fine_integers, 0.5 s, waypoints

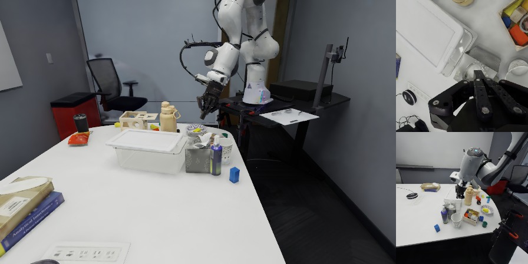R 564 157 237, 42 -9 -90, -87 26 -43, 3. Camera 1132 877 554, -55 -73 -40, -80 60 0
56422,15670,23738,-16910,22437,-4820,271

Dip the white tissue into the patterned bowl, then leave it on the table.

56129,20203,23433,-19148,21832,-6340,6498
